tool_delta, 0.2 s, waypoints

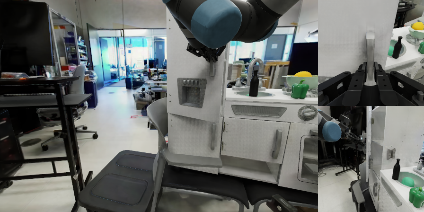R 187 -26 571, 53 50 69, 79 0 -61, 13. Camera 133, -1 25 97, 100 2 0

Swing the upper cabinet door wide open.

R490499485501500499541
